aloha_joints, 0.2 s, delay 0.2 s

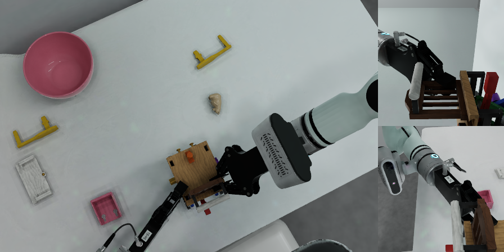R joints 43 63 -165 -108 126 15 284, 225 -52 163, 4 71 -70, 100 -6 0, 9. L joints -7 -120 126 20 -159 -82 -110, 247 13 127, 45 -90 0, 0 1 -100, 34. Camera 171 35 949, 21 -11 -97, -47 -88 0
[-0.119, -2.090, 2.191, 0.354, -2.768, -1.429, -1.913, 0.55, 0.743, 1.092, -2.881, -1.878, 2.205, 0.255, 4.953, 0.14]

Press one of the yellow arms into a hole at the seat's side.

[-0.113, -2.083, 2.192, 0.350, -2.767, -1.443, -1.912, 0.79, 0.721, 1.061, -2.850, -1.890, 2.219, 0.286, 4.934, 0.37]
